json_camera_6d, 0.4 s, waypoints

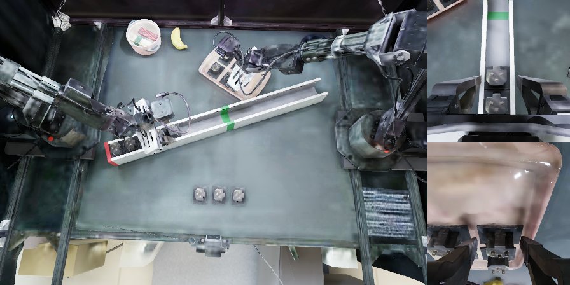R 61 -220 888, -38 -2 93, -59 78 -22, 48. L -129 -34 779, 54 7 84, 32 90 -28, 54. Camera 813, -1 -30 -96
{"right": {"position": [0.061, -0.220, 0.888], "rotation": [0.714, 0.631, 0.304, -0.590, 0.776, -0.224], "gripper": 0.048}, "left": {"position": [-0.129, -0.034, 0.779], "rotation": [0.777, -0.421, -0.468, 0.320, 0.905, -0.282], "gripper": 0.054}}

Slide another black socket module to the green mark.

{"right": {"position": [0.070, -0.229, 0.829], "rotation": [0.804, 0.469, 0.367, -0.394, 0.881, -0.262], "gripper": 0.034}, "left": {"position": [-0.129, -0.034, 0.779], "rotation": [0.777, -0.421, -0.468, 0.320, 0.904, -0.282], "gripper": 0.055}}
